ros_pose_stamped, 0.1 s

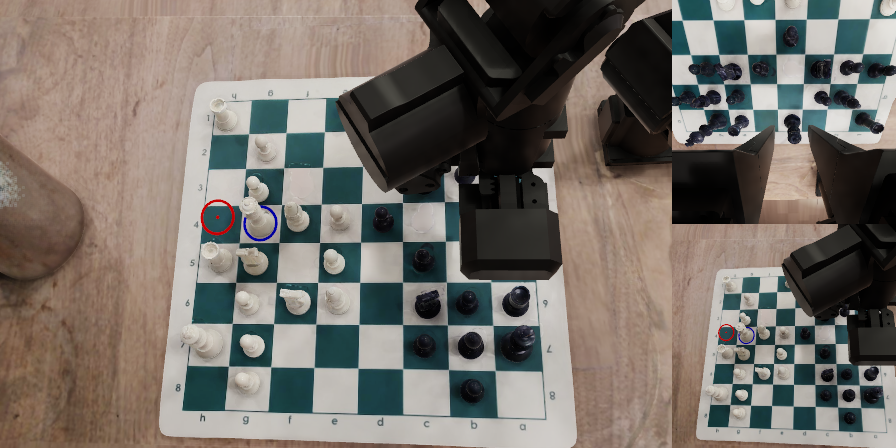R 143 80 88, 1 1 -100, -3 -100 -1, 31. Camera 204 282 575, 12 -34 -93, -99 -1 -13
pose: {position: {x: 0.1432, y: 0.0796, z: 0.0880}, orientation: {x: -1.000, y: 0.014, z: -0.004, w: 0.007}}
gripper: {position: 0.0308}

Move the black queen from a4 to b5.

pose: {position: {x: 0.1208, y: 0.0756, z: 0.0804}, orientation: {x: -1.000, y: 0.016, z: -0.002, w: 0.007}}
gripper: {position: 0.0325}
